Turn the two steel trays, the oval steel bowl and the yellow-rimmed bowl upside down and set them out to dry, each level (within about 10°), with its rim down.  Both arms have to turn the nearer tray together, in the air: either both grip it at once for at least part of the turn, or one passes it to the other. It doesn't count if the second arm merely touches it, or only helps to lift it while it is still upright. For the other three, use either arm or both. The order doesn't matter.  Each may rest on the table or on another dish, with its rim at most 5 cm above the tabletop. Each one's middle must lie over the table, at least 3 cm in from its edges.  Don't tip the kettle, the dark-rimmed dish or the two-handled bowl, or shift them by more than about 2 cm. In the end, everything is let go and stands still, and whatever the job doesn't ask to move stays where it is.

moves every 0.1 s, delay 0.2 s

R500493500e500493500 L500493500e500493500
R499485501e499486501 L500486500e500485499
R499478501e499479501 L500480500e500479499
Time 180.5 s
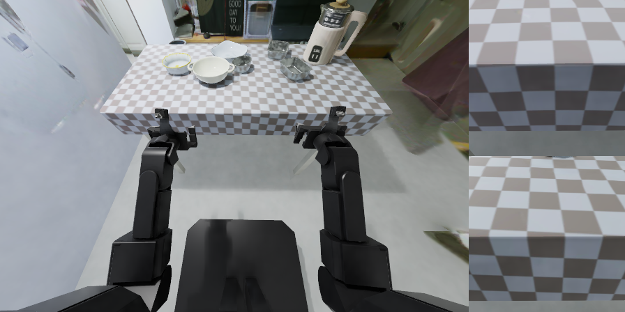C561 R564593340503533594600500497099e572607223 L447596341501537593600502498100e434606225

R499473500e499474500 L499474500e500473499
R500469500e499469500 L499470499e499469499
R500465500e499465500 L500466499e499465499
R499461500e499462500 L500462500e500461499
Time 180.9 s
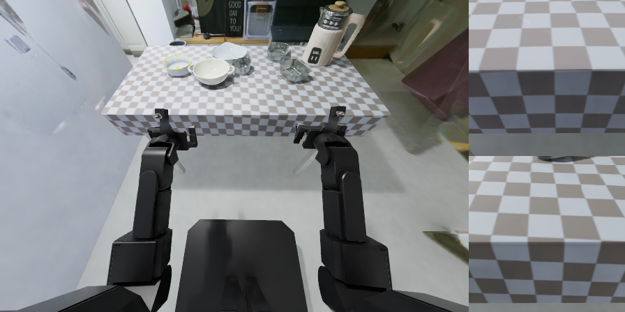C559 R568595338504534594600500496099e575609221 L451598340502537593600502497100e436609224

R499456501e498458500 L501457501e501457499
R499454502e498454499 L500456502e501453498
R499455502e497450497 L500457501e501449496
R499455501e497446495 L500458500e500445494
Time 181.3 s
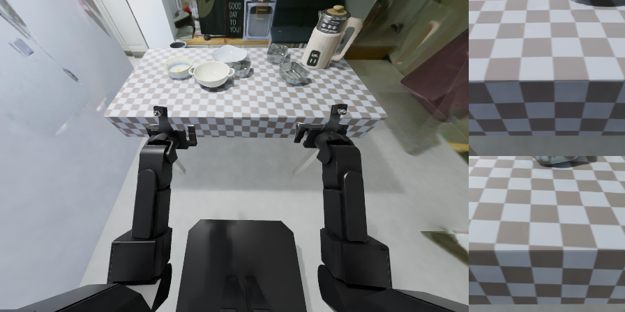C560 R567590336503535594600500497099e575607221 L449593337501538592600502498100e436607222

R499456501e497442492 L500457500e501441492
R499456501e497438490 L501457501e503438490
R499455501e497434489 L501457501e504434489
R499462501e497437487 L501465501e504437486
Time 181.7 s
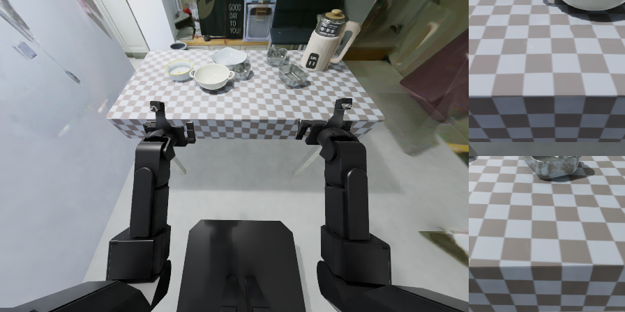C560 R569587337504535594600501496099e577607224 L452590338501539592600502498100e438607225

R498469501e496440485 L501472500e504440484
R498469501e496436484 L500471500e505436483
R498473501e496439484 L500474500e505439484
R498469501e496435484 L500470500e505435483
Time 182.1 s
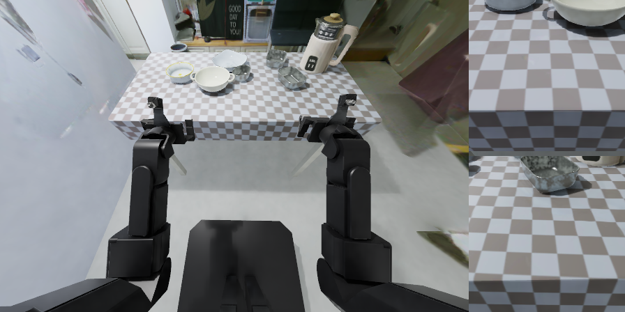C560 R567586336504533594600501496099e575609223 L450589337501537593600502498100e435608225

R499472500e496438484 L500474499e505438483
R499468501e496434483 L500469500e505434483
R499471501e496437483 L500472500e505437483
R499473501e496440483 L500475500e505440483
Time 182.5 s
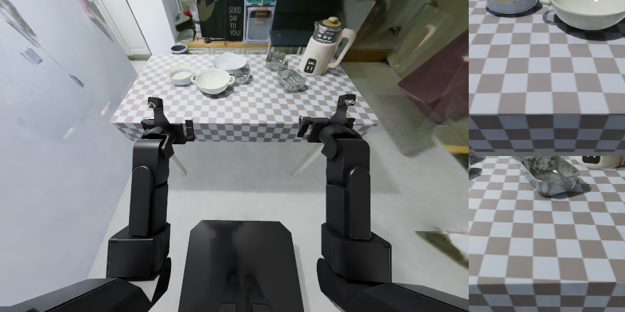C560 R563583337503534594600501497099e571606224 L445587337500538593600502499100e432606225

R499469501e496436483 L500471500e505436483
R499473500e496439484 L500474499e505439484
R499469500e495435483 L500470500e505435483
R499472500e496438483 L500474500e505438483
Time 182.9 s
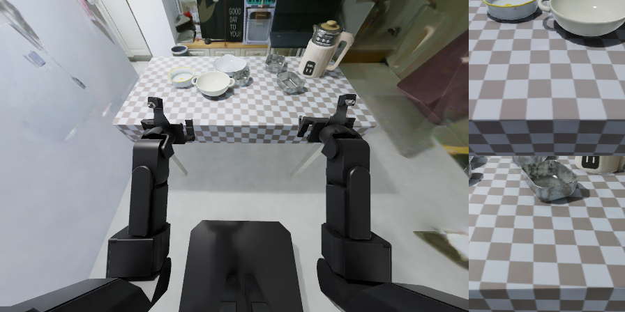C560 R566585337504533594600501496099e574607225 L449588338501537593600502498100e434607226

R499468501e496434483 L500469500e505434483
R499470501e496437483 L500472500e505437483
R499473501e496440483 L500474500e505440483
R499469501e495436483 L500471500e505436483
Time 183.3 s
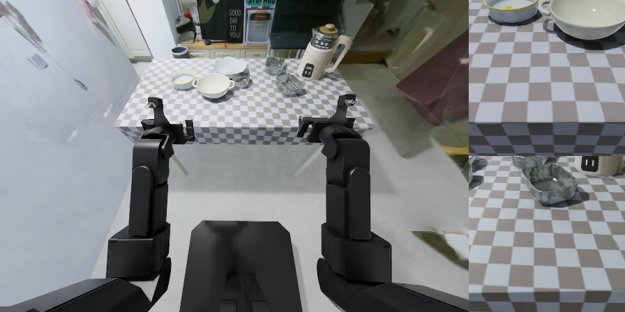C560 R565588334504534594600501496099e572610222 L447591335501538592600502498100e432609223

R499473500e495439483 L500474499e505439483
R499469500e495435483 L500470500e505435483
R500472500e495438483 L500474500e505438483
R499467501e495434483 L500469500e505434483
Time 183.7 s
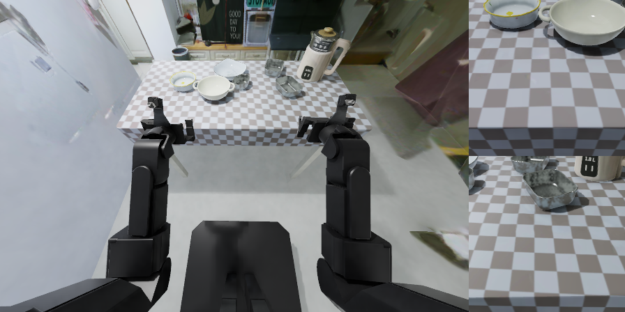C560 R568585336503534594600501496099e576607223 L450588336501538593600502498100e436607225

R500471501e495437483 L500472500e505437483
R499473501e495440483 L500475500e505440483
R500469501e495436483 L500471500e505436483
R500473500e495439484 L500474499e505439484
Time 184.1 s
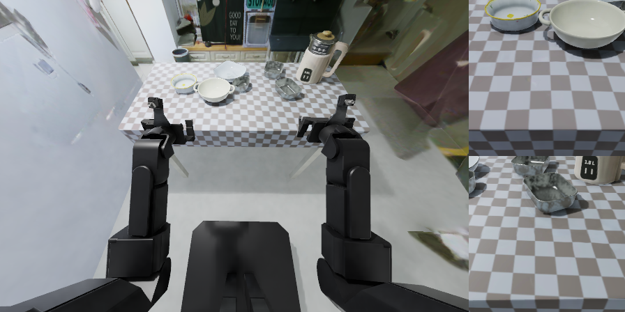C560 R566582338503533594600501496099e574605226 L448585339501537593600502498100e434604227

R500469500e495435483 L500470500e505435483
R500472500e495438483 L500474500e505438483
R500468501e495434483 L500469500e505434483
R500471500e495437483 L500472500e505437483
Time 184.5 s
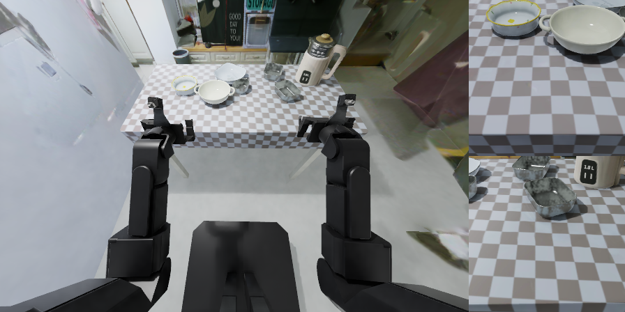C560 R563584337504534594600501496099e570607224 L445587338501538593600502498100e431606226

R500473501e495440483 L500474500e505440483
R500469501e495436483 L500471500e505436483
R500473500e495439484 L500475499e505439483
R500469500e495435483 L500470500e505435483
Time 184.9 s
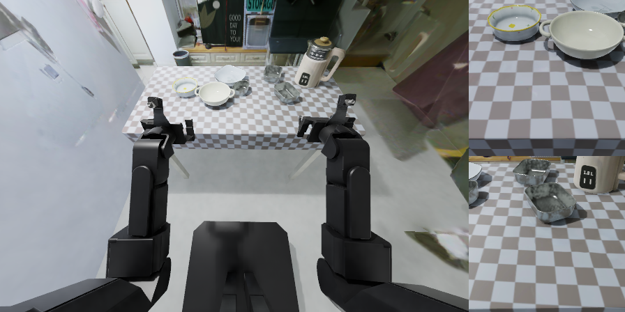C560 R568584336504533594600501495099e575607223 L451587338502537593600502497100e435607226

R500472500e495438483 L500473500e505438484
R500467501e495434483 L500469500e505434483
R500471500e495437483 L500472500e505437483
R500473501e495440483 L500475500e505440483
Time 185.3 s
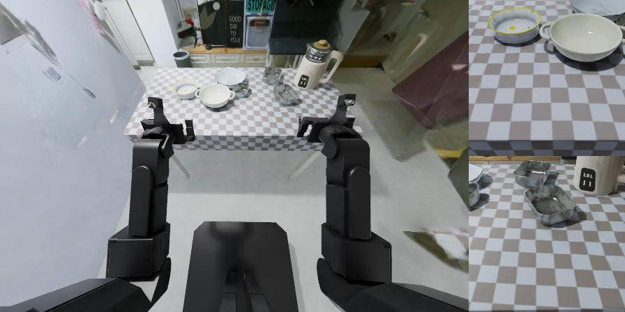C560 R566586337503534594600501497099e575608225 L449589337500538593600502499100e435608226

R500469500e495436483 L500471500e505436483
R500473500e495439484 L500474499e505439484
R500469501e495435483 L501470500e505435483
R500472501e495438484 L500474500e505438483
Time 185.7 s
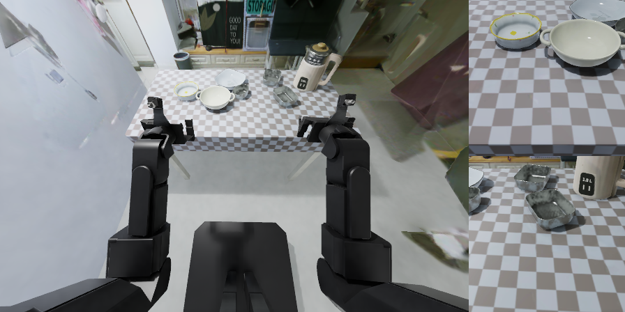C560 R571584336504533594600501496099e578607223 L454588337502537593600502497100e438607226

R500468500e495434483 L500469500e505434483
R500471500e495437483 L500472500e505437483
R500473501e495440483 L500475500e505440483
R500475501e495442483 L500477500e506442483
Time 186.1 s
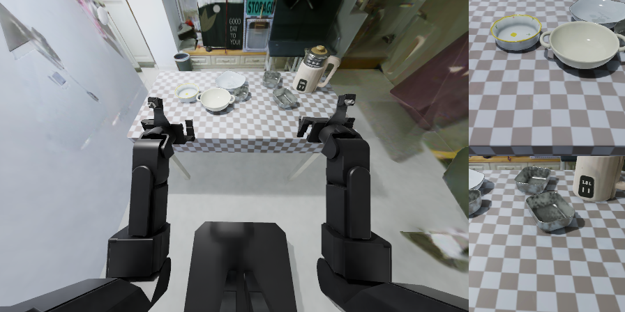C560 R564584337503534594600501497099e573607225 L447587338501538592600502498100e433606226

R500479500e495445484 L500480499e506445483
R500482500e495448484 L500484499e506448484
R500486500e495451485 L500487499e505451484
R500488500e495454486 L499488498e504454485
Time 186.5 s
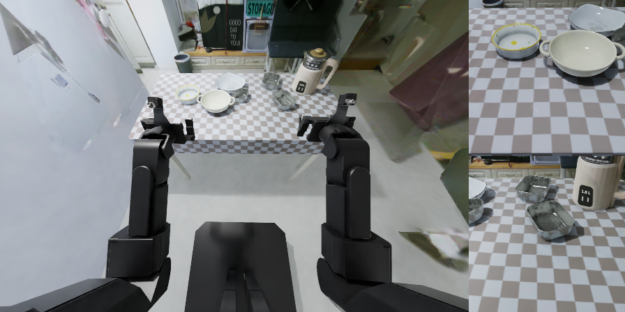C560 R567586333503531595600500496099e575610220 L450590335502535594600502497100e435609222

R500485500e496457488 L499487498e504457487
R500484500e496460489 L499485499e504460489
R500484500e496463491 L499484500e504463491
R500484500e497466492 L500483500e504466492
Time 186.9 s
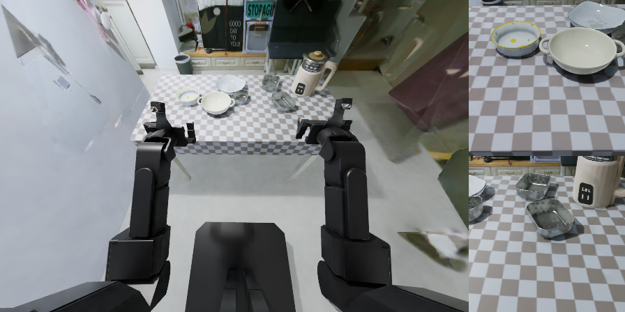C560 R565592335502532595600500498099e575611220 L448596334500537593600503499100e435611220

R500482500e498469494 L500484499e504469493
R500483500e498472495 L500484499e503472495
R500482500e498475496 L499483500e502475497
R501484500e498478497 L500482500e501478498
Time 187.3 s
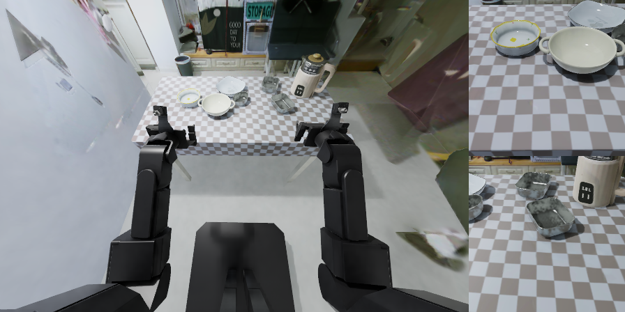C560 R569592338503532595600500497099e577608222 L451596338502537593600502497100e437608223

R501483500e498481498 L500482501e501480499
R501485500e498484498 L500485501e501483499
R500488500e498487498 L500488500e500486499
R500491500e498490499 L500491500e500489499
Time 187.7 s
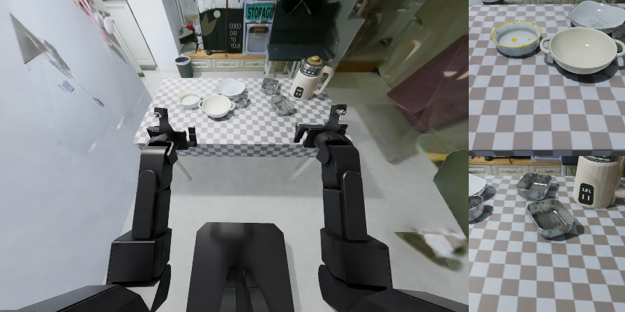C560 R567593335502533594600500498099e576608219 L449597335501538593600502498100e437608219

R500494500 L501494500
R500496500 L501495500
R500496500 L501497501
R500497500 L501497501
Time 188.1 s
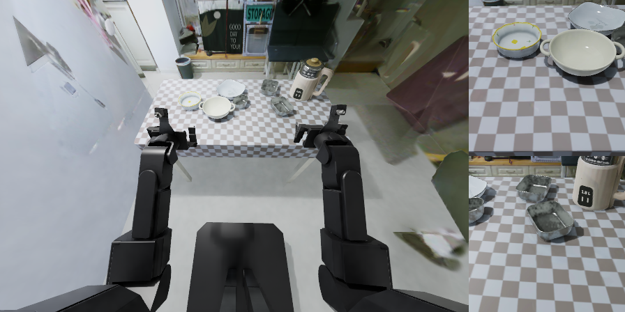C560 R567594335502533594600500498099e576609219 L449598335501538592600502498100e437608219

R500497500 L501497501
R499497500 L500496501
R499498500 L500497501
R499498500 L500498500
R500498500
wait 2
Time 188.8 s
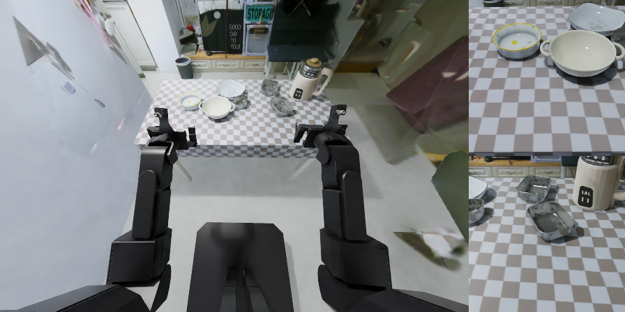C560 R567594335502533594600500498099e575609219 L449597335501537593600502498100e437608219

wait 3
B505500500
B510500500
B515500500
B519500500
B520500500
B520500500
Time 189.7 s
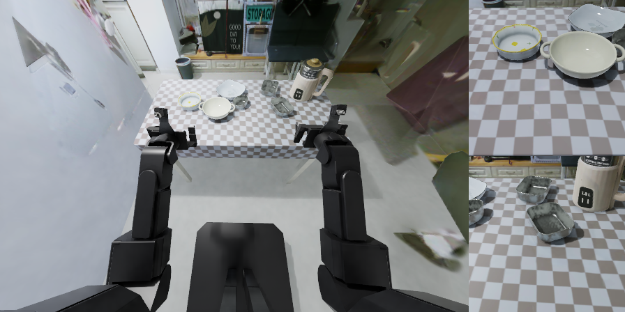C560 R567594336502533594600500498099e575609220 L449597336501537593600502498100e437608220

B520500500
B520500500
B520500500
B520500500
